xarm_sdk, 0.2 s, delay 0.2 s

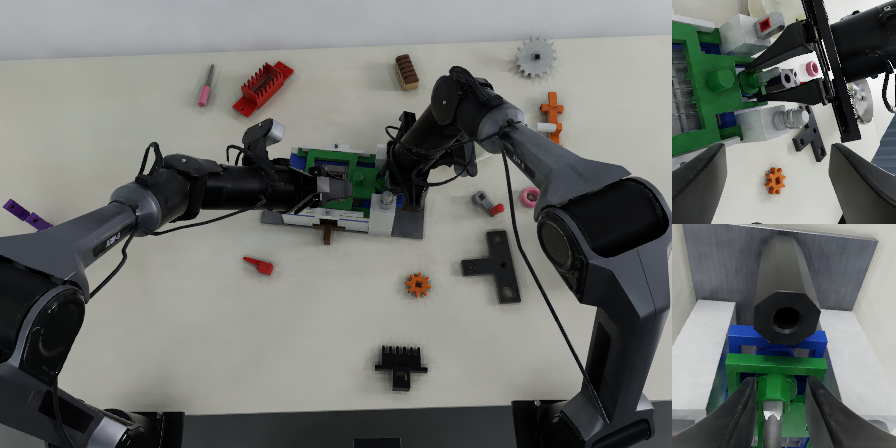R 376 -81 87, -1 33 -94, -100 4 3, 28. L 324 16 162, 22 -80 -56, -31 -60 74, 60. Camera -17 -1 830, 40 1 -92, -2 -100 -2
right.set_servo_cartesian([375.9, -80.8, 86.8, 178.5, 19.5, -92.8])
right.set_gripper_position(241)
left.set_servo_cartesian([324.5, 15.6, 162.2, 127.1, -22.2, -0.4])
left.set_gripper_position(513)

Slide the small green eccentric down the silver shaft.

right.set_servo_cartesian([370.1, -94.0, 113.3, 180.3, 18.1, -89.0])
right.set_gripper_position(245)
left.set_servo_cartesian([324.4, 15.7, 162.1, 127.1, -22.2, -0.4])
left.set_gripper_position(512)
